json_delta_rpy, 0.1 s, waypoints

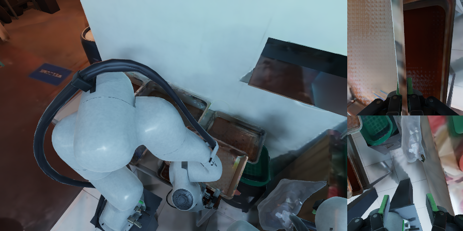R 225 -425 382, 22 0 -98, -25 -97 -6, 63. L 226 10 149, 53 -1 -85, -85 6 -53, 11. Camera -90 -27 1066, 53 28 -80, 46 -89 0

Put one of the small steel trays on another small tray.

{"right": {"position": {"x": -0.4, "y": -0.2, "z": -0.6}, "rotation": {"roll": -0.1, "pitch": 0.1, "yaw": 0.0}, "grip": 0.71}, "left": {"position": {"x": -9.0, "y": 15.1, "z": -18.6}, "rotation": {"roll": -0.6, "pitch": -1.4, "yaw": 3.1}, "grip": 0.00}}
